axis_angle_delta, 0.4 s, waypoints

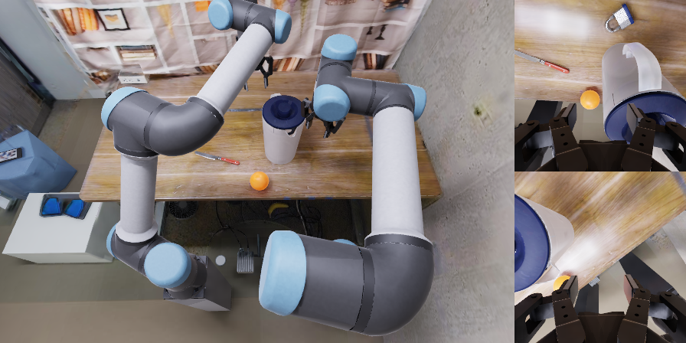R 384 -204 324, -1 0 -100, -62 -78 1, 54. L 594 -11 314, -39 -10 -91, 12 -99 6, 58. Camera -156 -15 1011, 49 1 -87, -2 -100 -2

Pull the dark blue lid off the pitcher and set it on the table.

right position: 1.4 1.0 0.2; rotation: 0.83 0.26 0.49 0.1; gripper: 5.4
left position: 5.5 -6.9 -2.7; rotation: 0.26 0.55 0.79 9.2
